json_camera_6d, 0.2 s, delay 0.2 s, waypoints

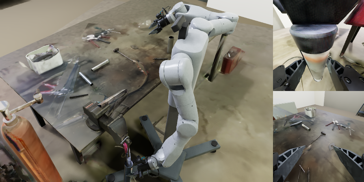R 97 -436 1527, -81 40 43, 4 -70 71, 82. L -54 494 1293, -88 41 22, -11 -64 76, 48. Camera 963, 0 -72 -70
{"right": {"position": [0.097, -0.436, 1.527], "rotation": [-0.587, -0.590, -0.555, 0.037, -0.704, 0.709], "gripper": 0.082}, "left": {"position": [-0.054, 0.494, 1.293], "rotation": [-0.452, -0.646, -0.616, -0.115, -0.642, 0.758], "gripper": 0.048}}

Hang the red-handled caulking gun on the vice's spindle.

{"right": {"position": [0.097, -0.436, 1.527], "rotation": [-0.587, -0.590, -0.555, 0.037, -0.704, 0.709], "gripper": 0.082}, "left": {"position": [-0.054, 0.495, 1.293], "rotation": [-0.464, -0.638, -0.615, -0.111, -0.646, 0.755], "gripper": 0.013}}
